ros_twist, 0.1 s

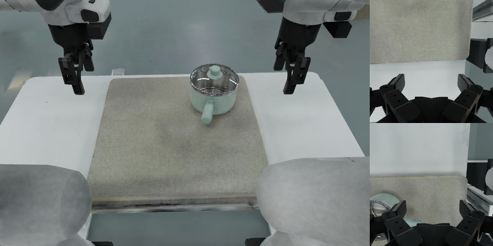R 326 -254 303, -3 2 -100, -100 0 3, 85. L 337 217 304, -3 2 -100, -100 3 4, 85. Camera -195 -14 722, 68 -1 -74, -2 -100 -1

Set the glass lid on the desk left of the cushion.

right_twist: {linear: {x: 0.000, y: 0.000, z: 0.000}, angular: {x: 0.00, y: 0.00, z: 0.00}}
right_gripper: {position: 0.085}
left_twist: {linear: {x: 0.034, y: -0.065, z: -0.012}, angular: {x: 0.00, y: -0.05, z: 0.02}}
left_gripper: {position: 0.085}
